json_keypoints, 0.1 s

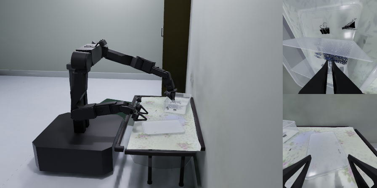R 438 -217 105, 93 1 -37, 2 -100 1, 99. L 625 213 57, 30 -6 -95, -93 19 -31, 10. Camera 598 -1754 828, -12 93 -34, 99 12 0
{"right": {"points": [326.7, -218.8, 149.0, 437.0, -157.4, 104.1, 439.3, -276.6, 105.2]}, "left": {"points": [589.1, 219.7, 171.2, 611.1, 215.5, 52.3, 639.3, 209.7, 61.6]}}

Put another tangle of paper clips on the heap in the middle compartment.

{"right": {"points": [326.0, -219.3, 146.3, 436.3, -157.9, 101.4, 438.6, -277.1, 102.4]}, "left": {"points": [586.4, 218.6, 170.0, 603.2, 215.6, 49.5, 641.1, 207.9, 61.9]}}
